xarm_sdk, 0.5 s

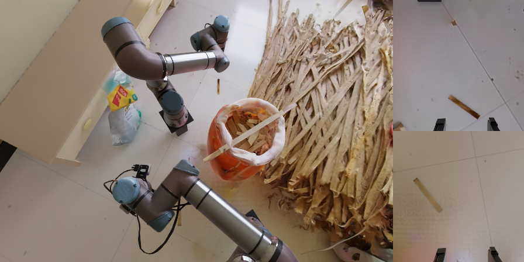R -299 67 574, 0 0 -100, -38 93 0, 46. L 364 515 421, -1 0 -100, 0 100 0, 46. Camera -113 -28 1490, 14 22 -97, 85 -53 0
right.set_servo_cartesian([-298.6, 67.2, 573.8, -179.9, -0.1, -157.7])
right.set_gripper_position(444)
left.set_servo_cartesian([364.1, 515.4, 421.1, 180.0, -0.4, -179.9])
left.set_gripper_position(446)

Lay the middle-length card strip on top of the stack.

right.set_servo_cartesian([-299.0, 66.4, 571.9, -180.0, -0.1, -157.8])
right.set_gripper_position(448)
left.set_servo_cartesian([397.9, 549.5, 400.6, 180.0, -0.4, -179.9])
left.set_gripper_position(449)
